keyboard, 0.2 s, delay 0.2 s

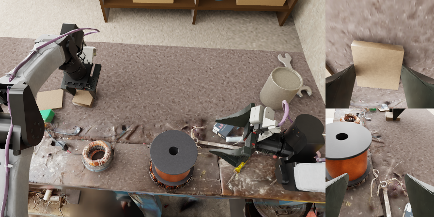R 143 581 294, -96 2 29, 29 -8 95, 87. L -278 685 513, 2 97 26, 99 1 -13, 67. Camera 715, 0 84 55, 100 0 0

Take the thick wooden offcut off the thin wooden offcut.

L> d1 f1 e1 z20
